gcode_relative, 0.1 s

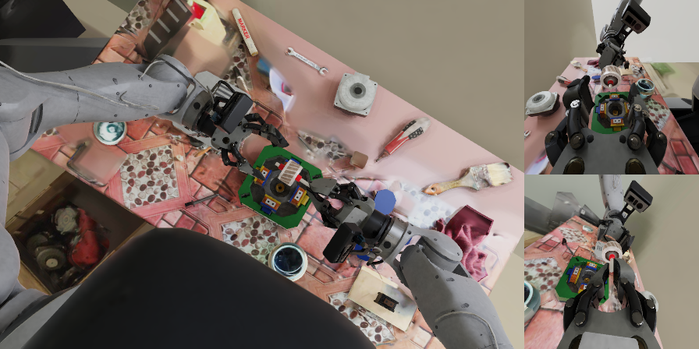R 344 -3 166, 0 100 -1, 86 1 50, 7. L 345 81 170, -1 -100 -2, -100 1 0, 61. Camera 198 8 1078, 13 8 -99, 54 -84 0

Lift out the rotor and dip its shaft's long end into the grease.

T1 G91 G1 X0.0 Y0.0 Z0.0 A0.0 B0.0 C0.0 S0.0
T2 G91 G1 X-0.2 Y-0.4 Z-0.1 A0.0 B0.0 C0.0 S61.8
